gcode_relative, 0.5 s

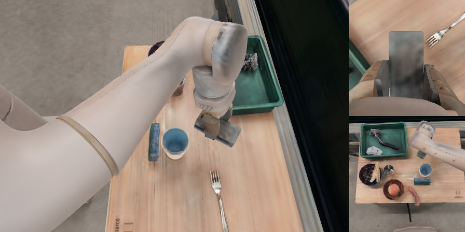R 643 -81 175, 22 -15 -96, -57 -82 0, 57. Camera 502 -329 754, 4 45 -89, 100 -7 0

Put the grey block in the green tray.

G91 G1 X43.2 Y43.1 Z0.7 A0.0 B0.0 C2.2 S16.6
